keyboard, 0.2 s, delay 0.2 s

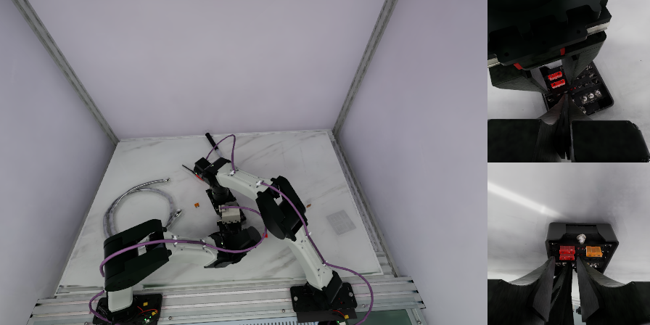R -80 799 384, -3 100 4, 88 1 47, 31. L -62 801 356, -11 34 93, 99 0 11, 0. Camera 842, -1 78 62, 100 1 0

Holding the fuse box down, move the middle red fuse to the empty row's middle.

R> a1
